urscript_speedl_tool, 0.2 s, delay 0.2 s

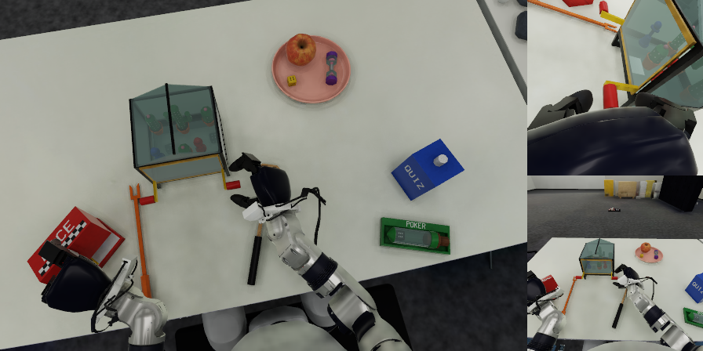R -64 686 201, -84 52 17, -8 -42 90, 48, tips -21 55 132, -23 111 126, -47 35 52. L -366 643 51, -58 60 55, -43 -80 41, 48, tips 22 56 133, 20 109 132, 49 36 55. Camera 755, 0 95 30, 100 0 0

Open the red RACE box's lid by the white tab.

speedl(in_tool([0.000, 0.000, 0.000, 0.00, 0.00, 0.00]), a=5) # right
rq_move(138) # right
set_thumb([0.000, 0.000, 0.000]) # right
set_index([0.000, 0.000, 0.000]) # right
set_middle([0.000, 0.000, 0.000]) # right
speedl(in_tool([0.012, 0.093, 0.055, 0.29, 0.00, 0.02]), a=5) # left
rq_move(139) # left
set_thumb([0.000, 0.000, 0.000]) # left
set_index([0.000, 0.000, 0.000]) # left
set_middle([0.000, 0.000, 0.000]) # left
